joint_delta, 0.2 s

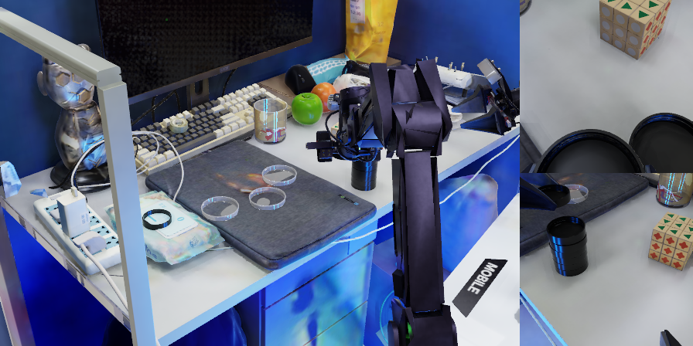R joints -54 70 31 -55 -73 -95, 225 -325 137, 75 58 -32, 60 -80 -2, 72. L joints -49 118 78 6 0 2, 382 -119 97, 53 -62 -58, -76 -65 0, 53. Camera -198 897 725, 53 -68 -51, -79 -62 0

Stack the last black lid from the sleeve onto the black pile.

R500500500500500500501 L484481483502494496488
